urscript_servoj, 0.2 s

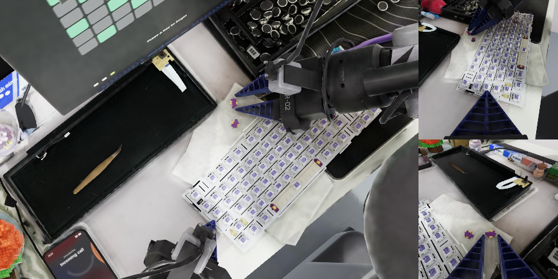R joints -16 -58 58 -103 -11 1 -64, 324 -100 11, 52 69 -50, 80 -60 0, 22. L joints -4 63 -60 -122 8 10 74, 198 61 38, 35 -75 -56, -90 -43 0, 0. Camera 165 91 861, 16 -13 -98, -62 -78 0
servoj([-0.2757, -1.0040, 1.0165, -1.7924, -0.1985, 0.0173, -1.1208]) # right
rq_move(200) # right
servoj([-0.0689, 1.1043, -1.0459, -2.1366, 0.1477, 0.1702, 1.2989]) # left
rq_move(255) # left

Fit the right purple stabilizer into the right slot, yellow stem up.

rq_move(255) # right
